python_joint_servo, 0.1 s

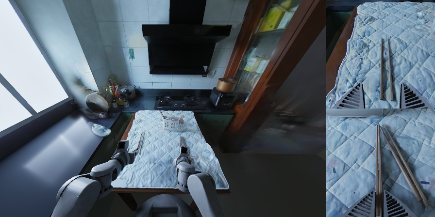R joints -78 5 -21 -129 20 -56 -46, 423 -111 20, 63 -12 -77, -19 -98 0, 10. L joints 86 11 -2 -149 -25 63 19, 435 232 102, 75 0 -67, 0 -100 0, 60. Base. Camera 53 23 699, 84 0 -55, 0 -100 0
right.servo_j([-1.368, 0.091, -0.374, -2.260, 0.349, -0.976, -0.804])
right.gripper.move(0.010)
left.servo_j([1.506, 0.200, -0.042, -2.599, -0.431, 1.093, 0.329])
left.gripper.move(0.060)
base.move(0.000, 0.000, 0.000)

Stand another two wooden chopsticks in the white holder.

right.servo_j([-1.336, 0.071, -0.362, -2.259, 0.363, -1.017, -0.777])
right.gripper.move(0.000)
left.gripper.move(0.061)
